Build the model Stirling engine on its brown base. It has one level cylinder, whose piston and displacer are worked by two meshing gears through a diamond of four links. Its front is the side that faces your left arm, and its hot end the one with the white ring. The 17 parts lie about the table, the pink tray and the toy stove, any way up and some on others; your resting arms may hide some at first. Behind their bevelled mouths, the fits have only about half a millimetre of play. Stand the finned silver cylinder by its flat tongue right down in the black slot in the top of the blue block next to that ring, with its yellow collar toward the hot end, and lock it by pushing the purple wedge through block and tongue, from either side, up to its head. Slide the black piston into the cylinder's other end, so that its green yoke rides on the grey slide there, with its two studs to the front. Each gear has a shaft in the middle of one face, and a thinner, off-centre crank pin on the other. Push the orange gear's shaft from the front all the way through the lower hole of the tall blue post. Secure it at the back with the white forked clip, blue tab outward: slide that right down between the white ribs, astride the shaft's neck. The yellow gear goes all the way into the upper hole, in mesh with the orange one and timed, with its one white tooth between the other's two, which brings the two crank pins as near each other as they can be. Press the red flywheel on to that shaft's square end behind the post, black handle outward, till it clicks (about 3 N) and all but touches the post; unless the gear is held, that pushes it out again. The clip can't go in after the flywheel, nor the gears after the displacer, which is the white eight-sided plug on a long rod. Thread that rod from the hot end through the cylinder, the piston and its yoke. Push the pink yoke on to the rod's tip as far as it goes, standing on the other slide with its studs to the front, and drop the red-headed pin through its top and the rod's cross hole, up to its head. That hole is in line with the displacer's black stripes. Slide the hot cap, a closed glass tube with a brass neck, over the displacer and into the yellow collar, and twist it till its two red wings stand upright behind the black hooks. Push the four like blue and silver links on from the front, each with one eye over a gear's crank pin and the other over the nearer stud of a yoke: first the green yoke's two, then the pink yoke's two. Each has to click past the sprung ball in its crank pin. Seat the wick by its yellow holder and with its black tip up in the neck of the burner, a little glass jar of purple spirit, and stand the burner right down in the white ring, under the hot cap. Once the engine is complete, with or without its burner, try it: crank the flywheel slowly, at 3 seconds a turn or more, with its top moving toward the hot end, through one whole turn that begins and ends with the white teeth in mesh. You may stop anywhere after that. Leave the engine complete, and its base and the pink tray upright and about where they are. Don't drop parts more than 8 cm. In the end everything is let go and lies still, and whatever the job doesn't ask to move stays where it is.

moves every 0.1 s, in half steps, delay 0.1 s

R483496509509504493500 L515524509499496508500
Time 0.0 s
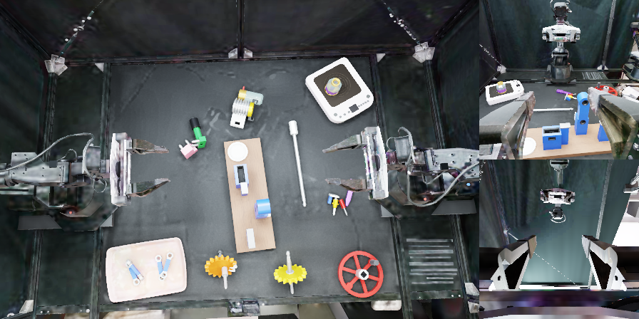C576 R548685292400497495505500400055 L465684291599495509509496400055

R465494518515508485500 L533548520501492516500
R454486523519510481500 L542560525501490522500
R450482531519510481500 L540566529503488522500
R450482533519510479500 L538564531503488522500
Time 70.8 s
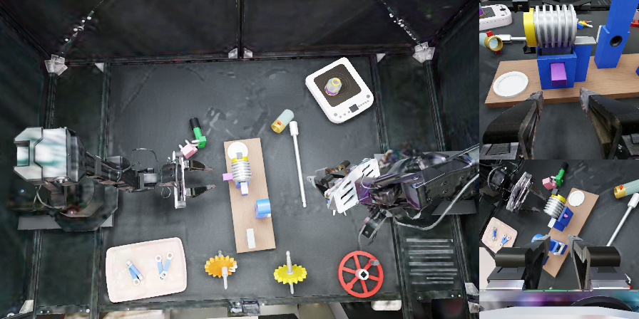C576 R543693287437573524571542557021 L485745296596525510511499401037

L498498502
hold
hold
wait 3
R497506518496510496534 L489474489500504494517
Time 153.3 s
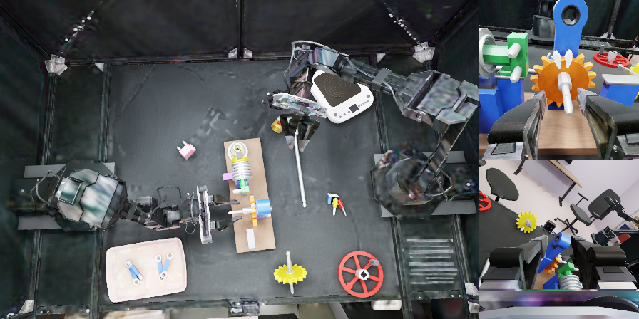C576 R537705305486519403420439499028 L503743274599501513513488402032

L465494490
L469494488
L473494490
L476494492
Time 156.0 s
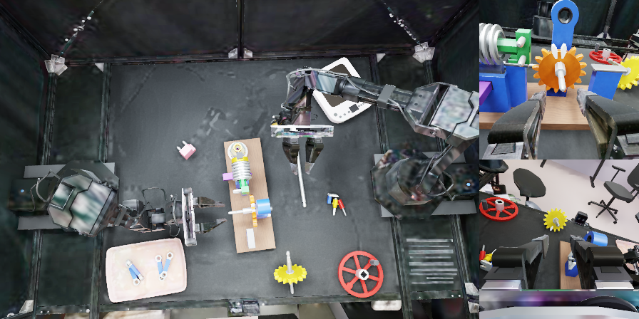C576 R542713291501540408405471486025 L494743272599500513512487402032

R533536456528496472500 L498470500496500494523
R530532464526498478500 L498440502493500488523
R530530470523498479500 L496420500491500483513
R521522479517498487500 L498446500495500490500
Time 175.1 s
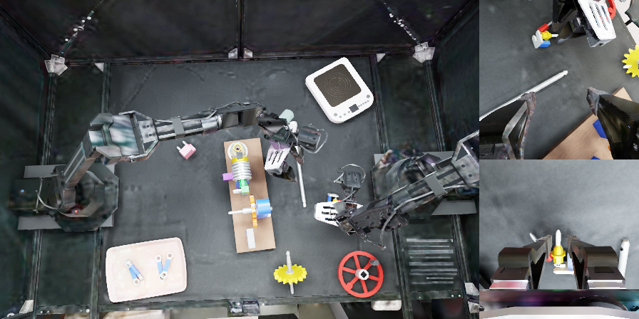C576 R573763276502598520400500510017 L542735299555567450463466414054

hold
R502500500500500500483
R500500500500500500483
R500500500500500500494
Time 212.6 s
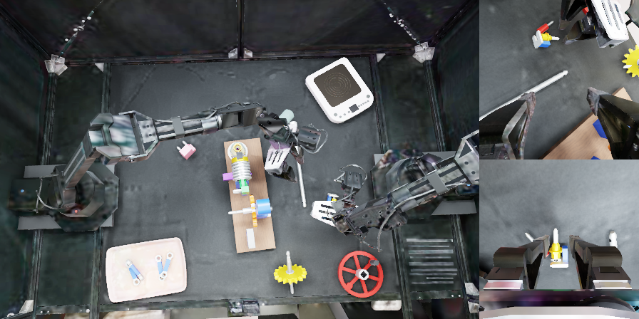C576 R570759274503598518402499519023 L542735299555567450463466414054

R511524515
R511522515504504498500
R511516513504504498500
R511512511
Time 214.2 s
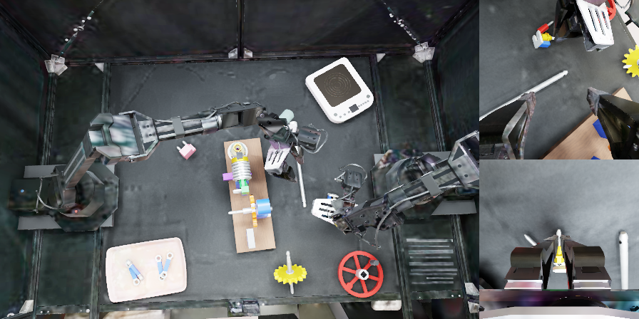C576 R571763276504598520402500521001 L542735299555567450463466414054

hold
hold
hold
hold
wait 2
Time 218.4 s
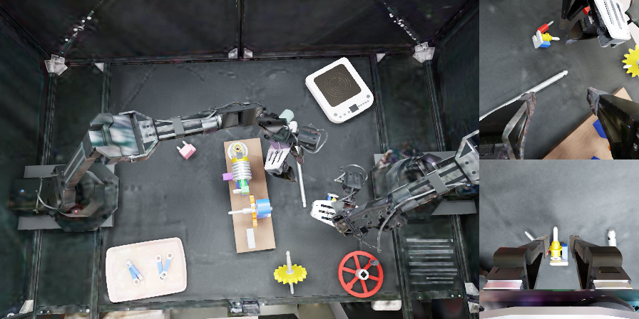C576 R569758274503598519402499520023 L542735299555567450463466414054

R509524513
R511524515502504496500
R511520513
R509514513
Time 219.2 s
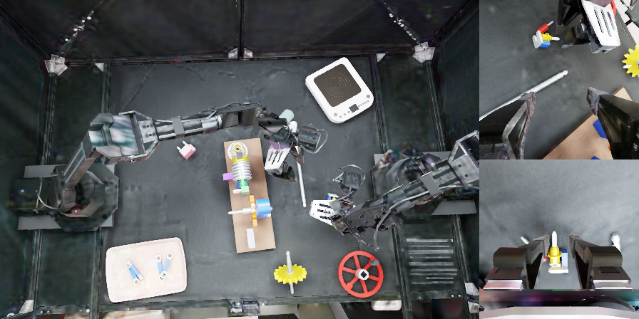C576 R570762275503598519402499521023 L542735299555567450463466414054

R507506509
R504504504
hold
hold
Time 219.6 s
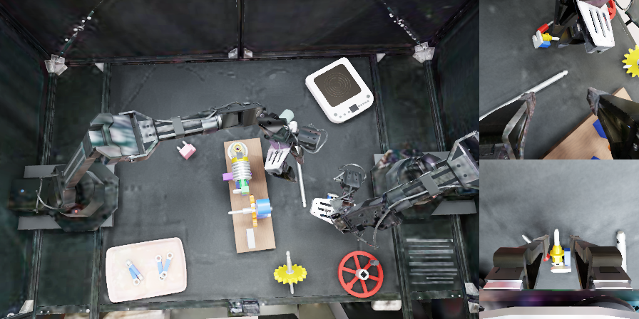C576 R570763276504598520402500522023 L542735299555567450463466414054

hold
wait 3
R500498500500500500476
R500498500500500500476
R502500500500500500489
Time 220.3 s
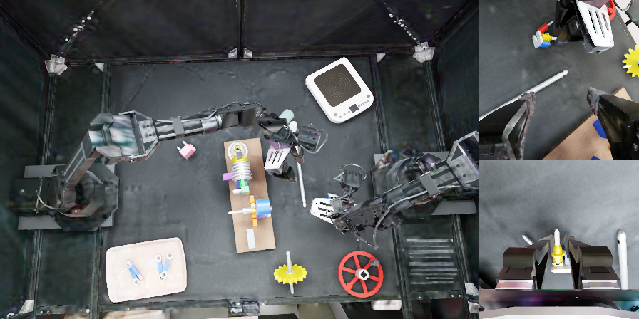C576 R571763276505598520402500522006 L542735299555567450463466414054

hold
hold
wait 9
R500500498500500500524
R500500500500500500524
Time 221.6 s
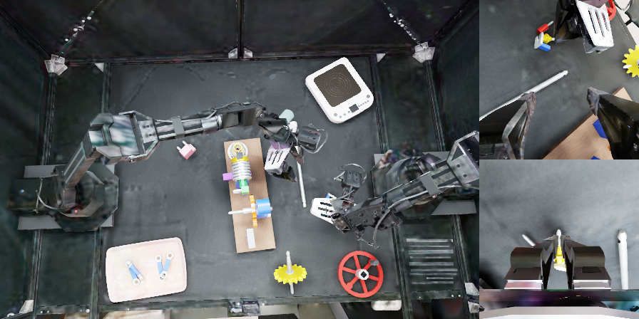C576 R571763276505598520403500522004 L542735299555567450463466414054

R500500500500500500516
hold
hold
hold
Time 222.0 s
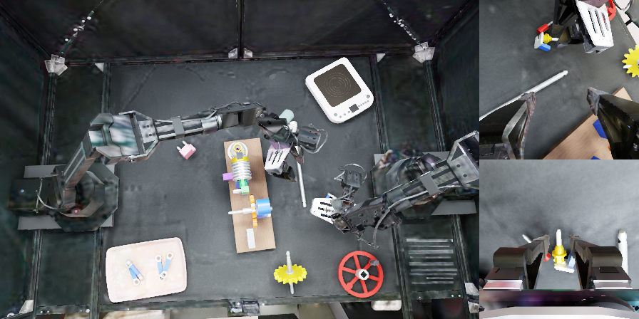C576 R571763276505598520403500522024 L542735299555567450463466414054

hold
R498478494
R499456492
R495440486
R489434481
R489454483
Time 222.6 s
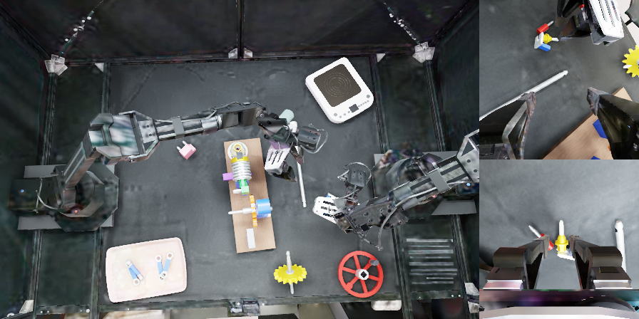C576 R571756276506598520403501524024 L542735299555567450463466414054

R491476489
R493490491
R491494491
R491494491
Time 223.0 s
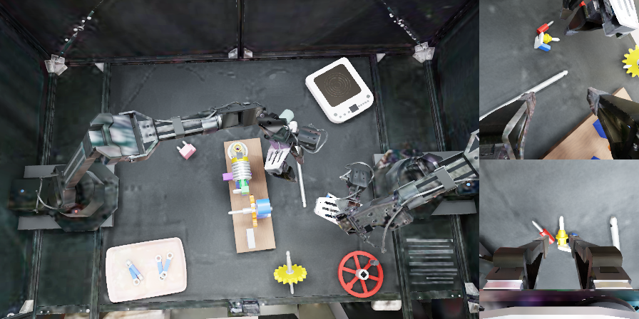C576 R571753275506598520403501524024 L542735299555567450463466414054

R491494491
R494496494
R496498496
hold
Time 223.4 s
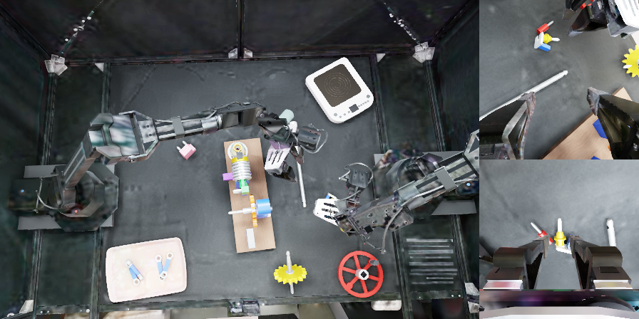C576 R570752274505598520403500523024 L542735299555567450463466414054

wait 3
R500518504
R499532508
R503532510
R507532512500500500500
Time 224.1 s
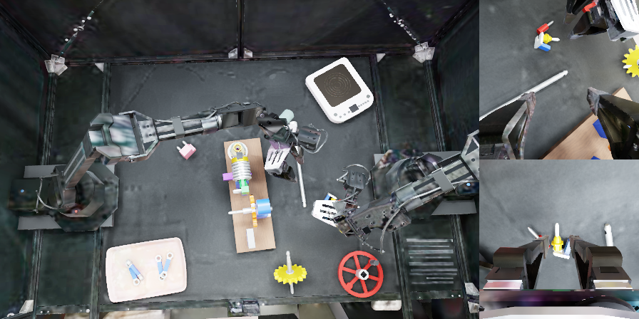C576 R569754274504598519402499522024 L542735299555567450463466414054

R507530514
R507528514
R509524515500502498500
R509522515
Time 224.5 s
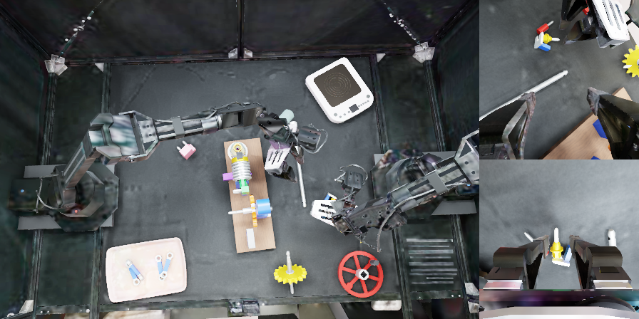C576 R569759274503598518402499521024 L542735299555567450463466414054

R509522515
R509522513
R509520513
R509514513
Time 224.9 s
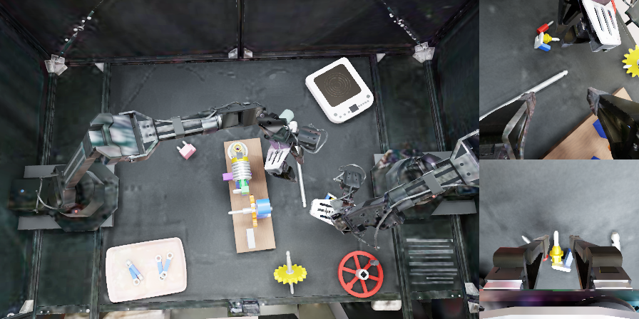C576 R569762275503598518402499521024 L542735299555567450463466414054

R509508513
R509506511
R509506511
R509506511
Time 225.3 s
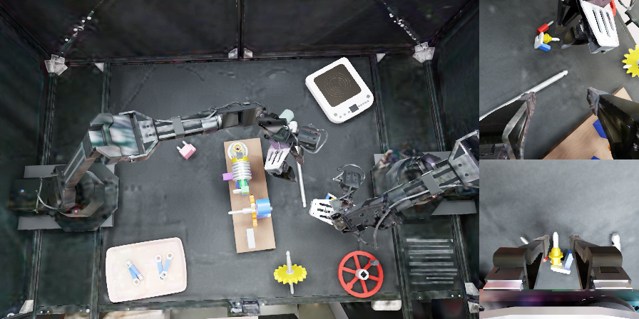C576 R569762275503598518402499521024 L542735299555567450463466414054

R505504508
R504502504
R502502502
hold
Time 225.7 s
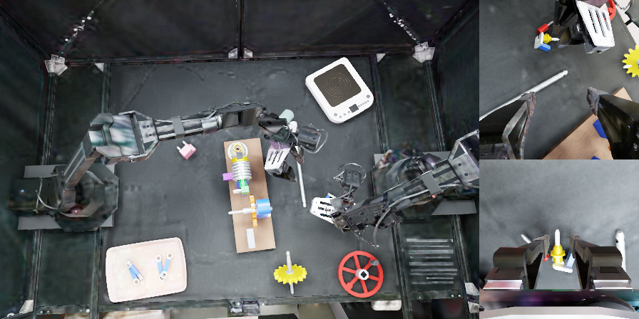C576 R570763276504598518402500522024 L542735299555567450463466414054

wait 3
R500500500500500500476
R500500500500500500476
R502500500500500500489
hold
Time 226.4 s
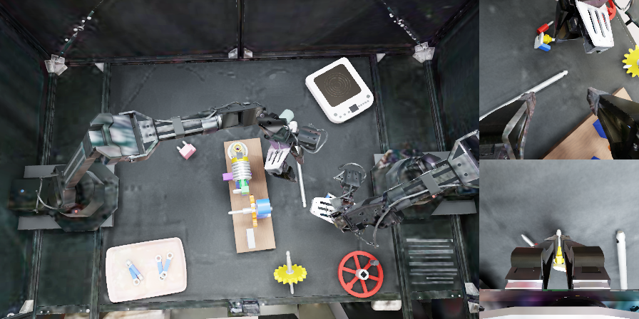C576 R570763276504598518402500522001 L542735299555567450463466414054

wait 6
R500500500500500500524
R498500500500500500524
R498500500500500500517
hold
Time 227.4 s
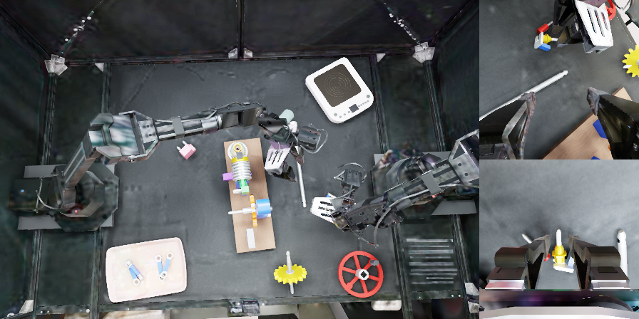C576 R571763276504598518402500522022 L542735299555567450463466414054

hold
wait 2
R498478496
R499456492
R493438488
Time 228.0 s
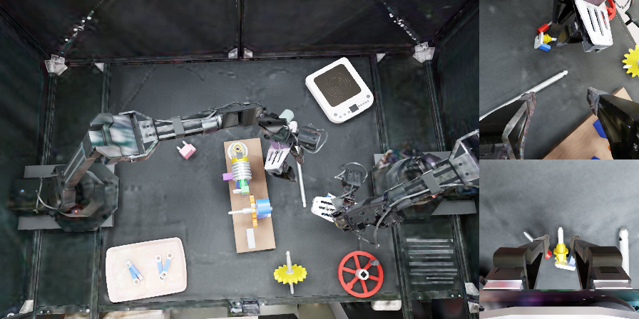C576 R571762277505598519403501523024 L542735299555567450463466414054

R489432481
R489452483
R493476488
R493488491
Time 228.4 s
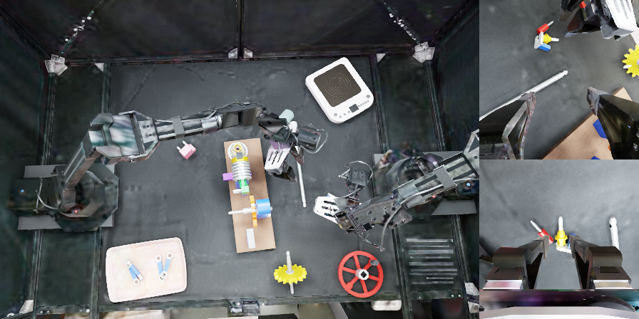C576 R571753276506598520403501524024 L542735299555567450463466414054

R491492491
R493492491
R491492491
R494494494
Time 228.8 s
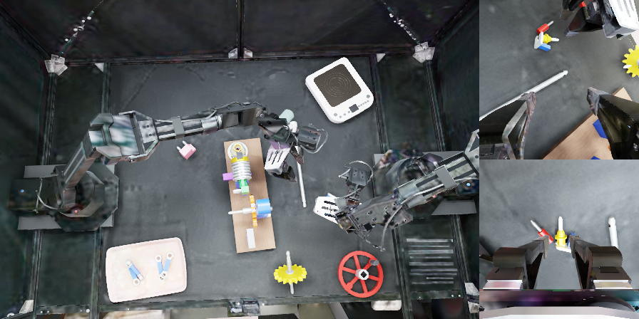C576 R571752275505598519403501523024 L542735299555567450463466414054

R496498496
hold
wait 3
R500516502
R500532504
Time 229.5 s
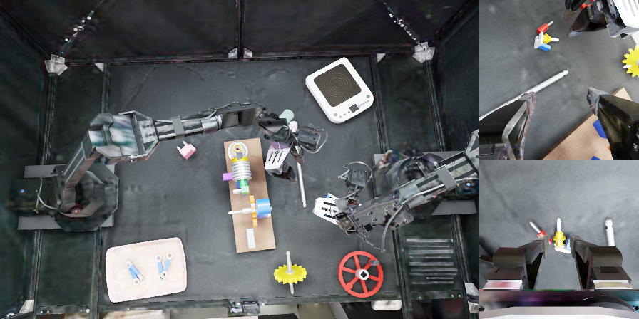C576 R570752275504598518403500522024 L542735299555567450463466414054

R503534508
R509534513
R509532513
R511532515
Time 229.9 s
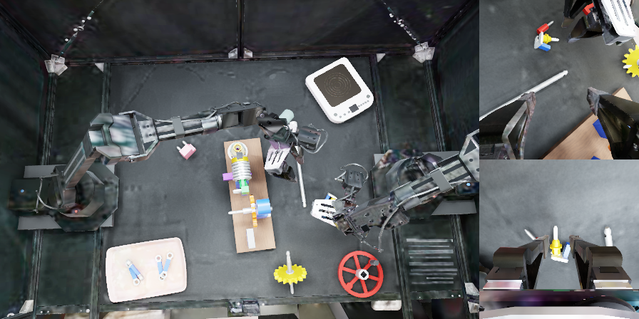C576 R569756274502598517402499521024 L542735299555567450463466414054

R511528517502504496500
R511524517502504496500
R511524517504504496500
R511524515
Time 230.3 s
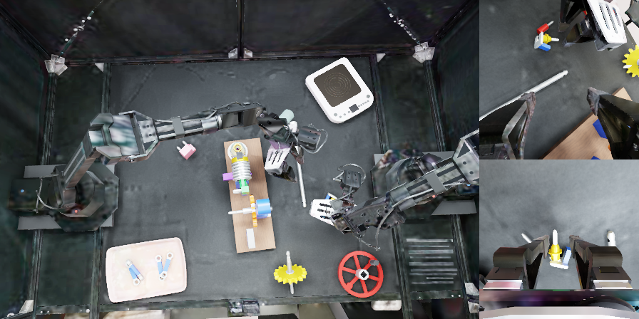C576 R569760275502598517402499520024 L542735299555567450463466414054

R513522513
R511516511
R513512513
R513510513
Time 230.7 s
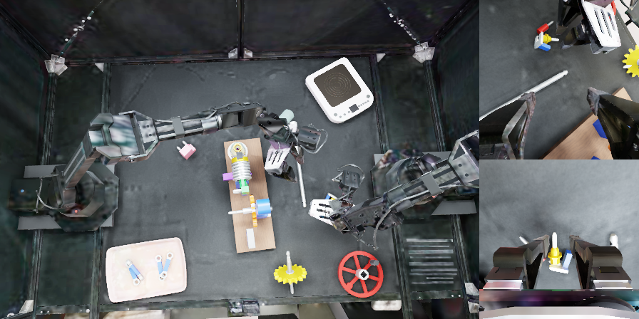C576 R569762275502598518402499520024 L542735299555567450463466414054

R511508511
R511508511
R513508513
R509506509
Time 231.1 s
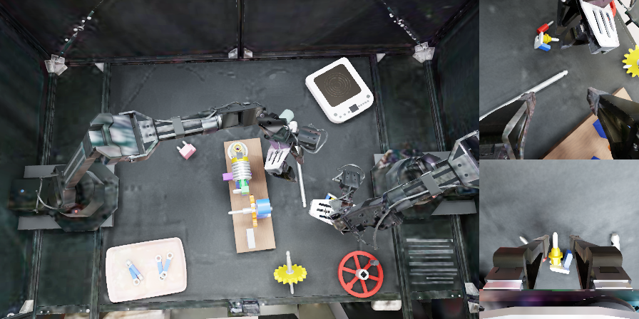C576 R569762275503598518402499521024 L542735299555567450463466414054

R504502506
hold
hold
hold
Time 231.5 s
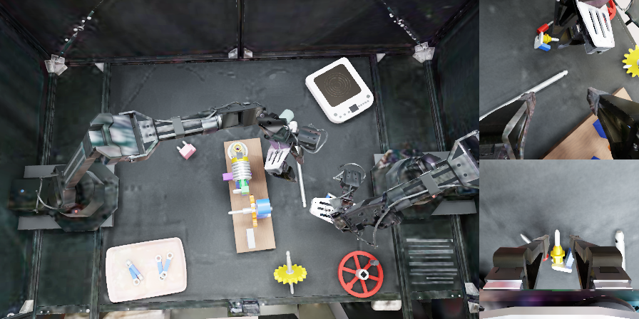C576 R570763276504598519402500522024 L542735299555567450463466414054

hold
R500500498500500500476
R500500498500500500476
R500500500500500500489
hold
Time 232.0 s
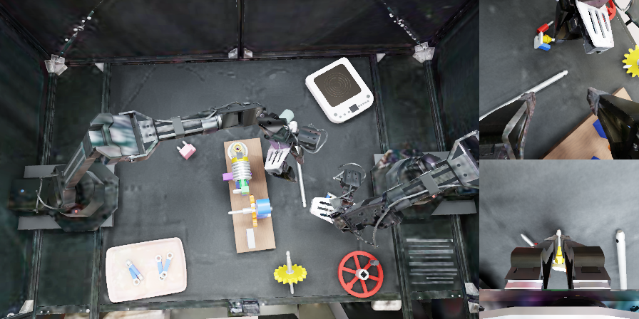C576 R570763277504598519402500522001 L542735299555567450463466414054

hold
hold
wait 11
R500500500500498500524
R500500500500500500524
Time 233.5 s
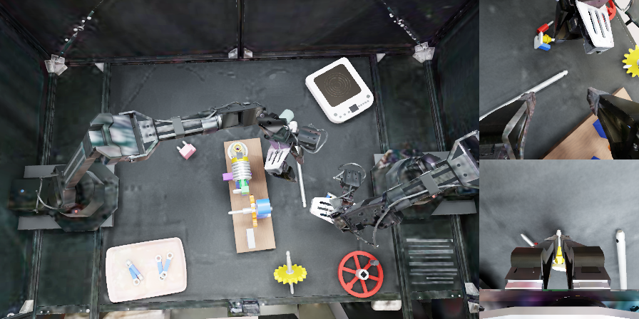C576 R570763277504598519402500522004 L542735299555567450463466414054

R500500500500500500516
hold
hold
hold
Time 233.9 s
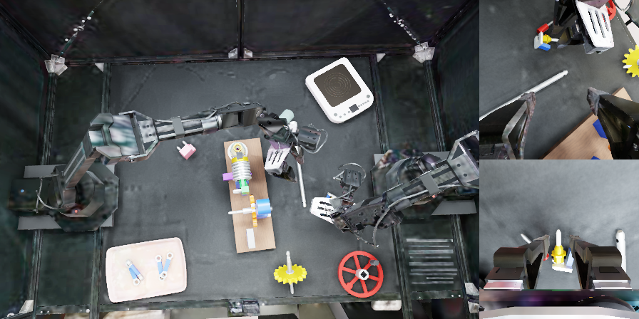C576 R570763277504598519402500522023 L542735299555567450463466414054

hold
R500480496
R499456492
R495440486
R489432479
R489454483
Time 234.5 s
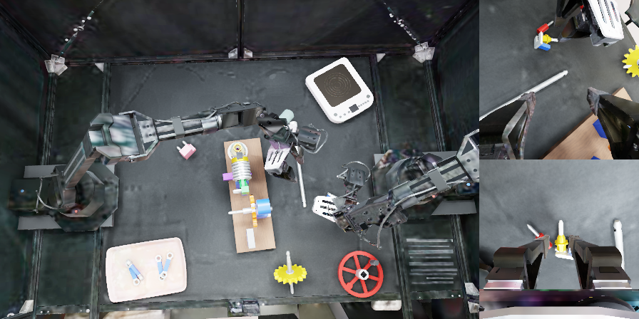C576 R571756277506598520403501524023 L542735299555567450463466414054

R491476487
R493490489
R493494489
R491494489
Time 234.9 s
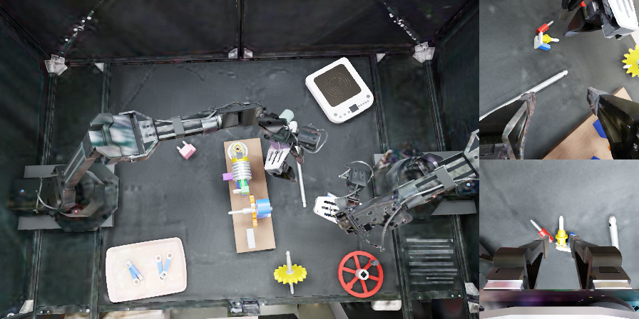C576 R571753276506598520403501524023 L542735299555567450463466414054

R491494489
R493494491
R496498496
hold
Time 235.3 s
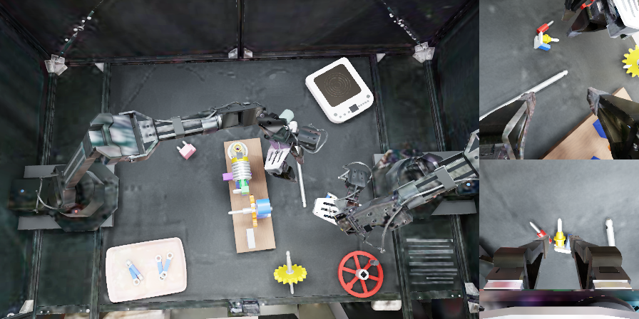C576 R570752275505598519403500523023 L542735299555567450463466414054

hold
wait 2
R502520506
R501534508
R505536510
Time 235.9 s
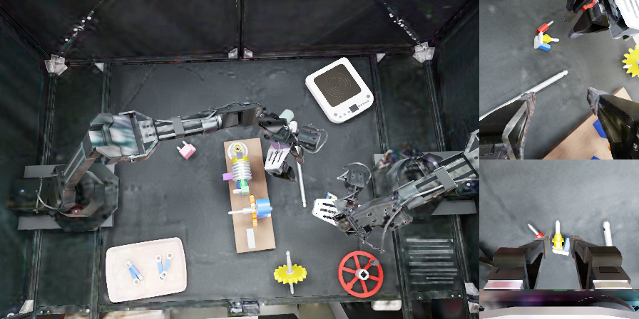C576 R569754274503598518402499522023 L542735299555567450463466414054

R509536515
R509534517
R509532519504502496500
R511528517
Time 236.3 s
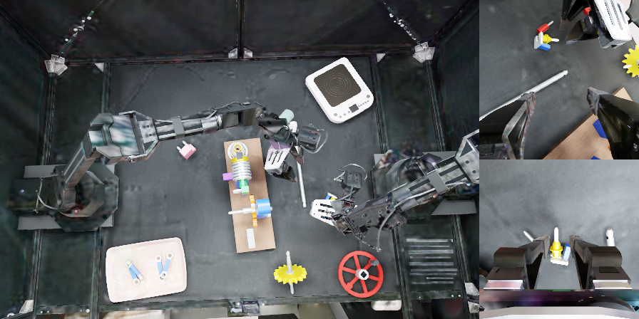C576 R569758275503598518402499521023 L542735299555567450463466414054

R511524515
R511524515
R511524517
R511524515
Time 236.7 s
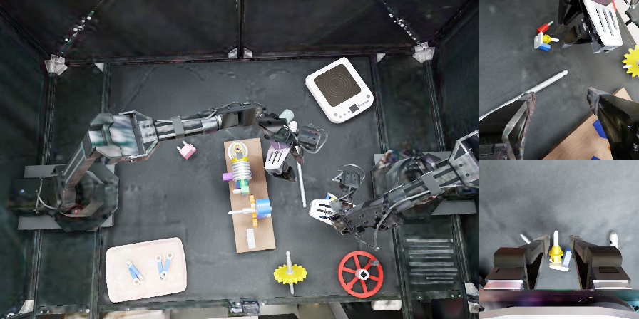C576 R569761275503598519402499520023 L542735299555567450463466414054

R509516515
R511510513
R509508511
R509508511
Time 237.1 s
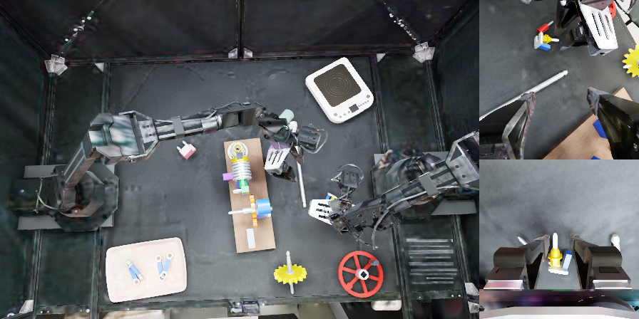C576 R569763276503598519402499520023 L542735299555567450463466414054

R511508511
R511506513
R509504509
R504502504
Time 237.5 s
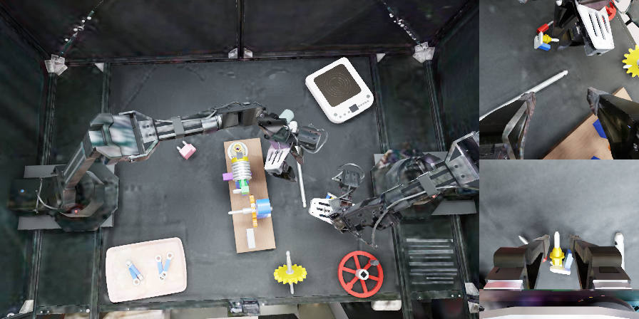C576 R570764276504598520402500521023 L542735299555567450463466414054

R504502504
R504502502
R504502502500500500477
R502502502500500500477
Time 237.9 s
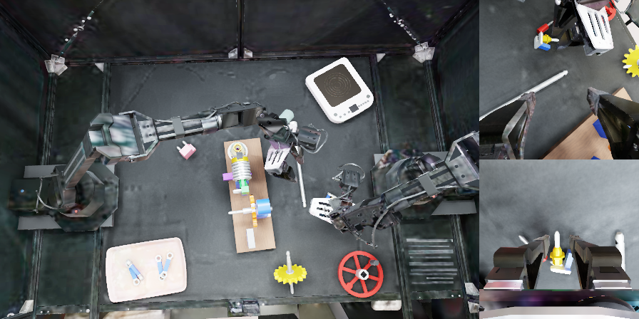C576 R570764277504598520402500521017 L542735299555567450463466414054

R504502502500500498489
hold
hold
hold
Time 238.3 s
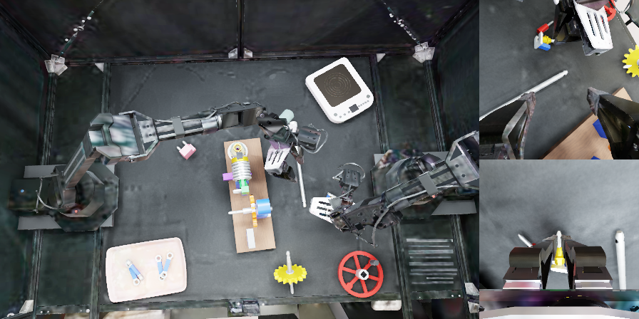C576 R570764277504598520402499522003 L542735299555567450463466414054

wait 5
R499494486 L489484515491490507476
R496484476 L476468532481480515476
R494458476 L467458548477474517486
R487432477 L462444556477470517500
